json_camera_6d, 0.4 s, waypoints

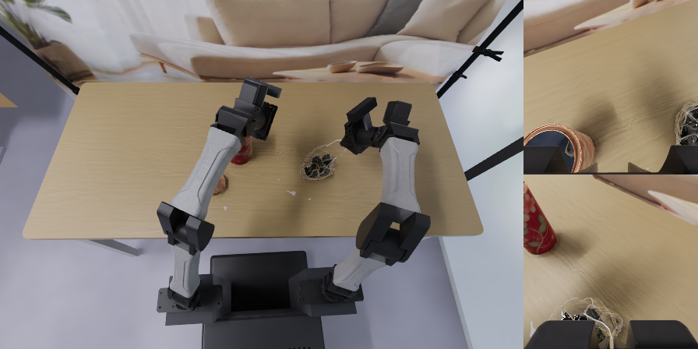R 269 -100 856, -51 -23 83, 76 -58 30, 3. L -5 -135 811, 28 -25 92, 91 38 -18, 33. Camera 905, 1 -42 -91
{"right": {"position": [0.269, -0.100, 0.856], "rotation": [-0.408, -0.783, -0.470, 0.759, -0.577, 0.302], "gripper": 0.003}, "left": {"position": [-0.005, -0.135, 0.811], "rotation": [0.309, -0.889, -0.338, 0.907, 0.382, -0.175], "gripper": 0.033}}

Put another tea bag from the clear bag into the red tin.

{"right": {"position": [0.268, -0.100, 0.856], "rotation": [-0.408, -0.783, -0.470, 0.759, -0.577, 0.302], "gripper": 0.001}, "left": {"position": [0.129, -0.084, 0.796], "rotation": [0.394, -0.734, -0.553, 0.748, 0.606, -0.272], "gripper": 0.034}}
